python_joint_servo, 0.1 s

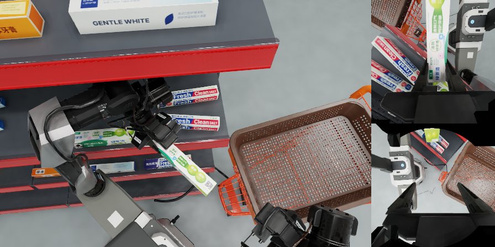R joints 30 98 -111 78 21 -52, 236 -141 135, 4 50 -86, 100 -8 0, 105. L joints -15 99 -96 79 -30 78, 238 182 96, 1 -49 -87, -100 1 -2, 34. Camera 121 -5 749, 30 26 -92, 66 -75 0
right.servo_j([0.528, 1.716, -1.946, 1.370, 0.371, -0.903])
right.gripper.move(0.105)
left.servo_j([-0.258, 1.724, -1.667, 1.378, -0.531, 1.361])
left.gripper.move(0.034)

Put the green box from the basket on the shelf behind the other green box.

right.servo_j([0.514, 1.732, -1.994, 1.407, 0.379, -0.910])
right.gripper.move(0.106)
left.servo_j([-0.181, 1.666, -1.616, 1.387, -0.525, 1.386])
left.gripper.move(0.023)
